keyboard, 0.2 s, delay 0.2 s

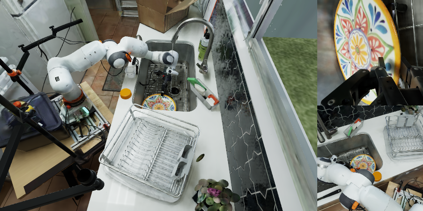R 18 1039 825, -27 62 -74, 19 78 59, 29. Camera 849, -1 82 57, 100 1 0

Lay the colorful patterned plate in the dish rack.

-
